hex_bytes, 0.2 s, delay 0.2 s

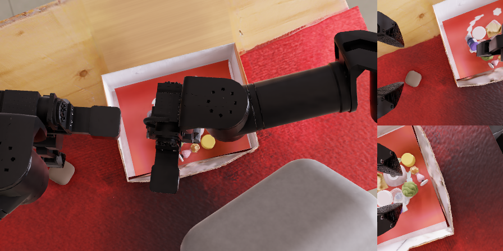R -30 1077 180, -1 100 0, -99 -1 10, 49. L -233 975 162, -1 100 0, -7 0 -100, 62. Camera 1158, 0 98 19, 100 0 0

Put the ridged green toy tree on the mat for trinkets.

7FF7FB8D68088037FF7C580080080080080080052D
